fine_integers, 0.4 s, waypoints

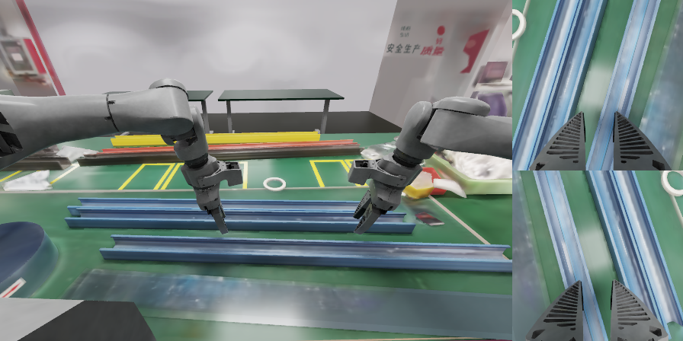R 234 -266 122, 16 14 -98, 95 -29 12, 51. L 234 149 117, 16 -13 -98, -96 -27 -12, 51. Base. Camera -240 30 576, 87 3 -50, 2 -100 -1
23369,-26569,12218,-24876,-18671,-3384,5125,23395,14924,11717,24721,-18935,3250,5145,0,0,0

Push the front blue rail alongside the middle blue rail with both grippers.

17678,-27682,10436,-22831,-21310,-328,3886,18849,13110,11296,22670,-21713,509,3924,-39,0,5
